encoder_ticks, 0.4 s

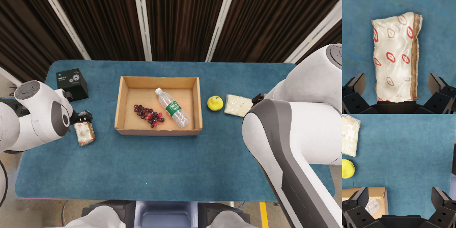R joints 0 -41 -1 -153 -1 112 45, 330 -255 319, -1 0 -100, -100 0 1, 85. L joints 5 7 15 -153 -4 159 -46, 389 400 66, -1 0 -100, 43 -90 -1, 85. Camera 157 -6 855, 36 0 -93, 4 -100 1
2051,1583,2036,306,2038,3323,2558,85,2104,2133,2217,311,2000,3863,1520,85

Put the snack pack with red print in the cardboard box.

2051,1583,2036,306,2038,3323,2558,85,2104,2139,2217,316,1990,3864,1530,85
